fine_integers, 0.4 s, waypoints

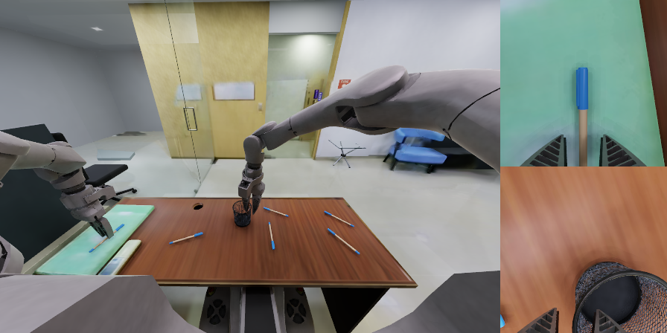R 272 25 91, 3 6 -100, 43 90 7, 28. L 186 654 42, 0 1 -100, -24 -97 -1, 28. Base. Camera -241 26 590, 89 0 -46, -1 -100 -1
27221,2463,9078,6889,30440,1052,2829,18582,65378,4218,-31126,3861,2,2846,0,0,0

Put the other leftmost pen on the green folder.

26833,1206,13346,6603,30591,708,3034,17969,60408,10205,-30666,6804,208,2990,-8,28,-3
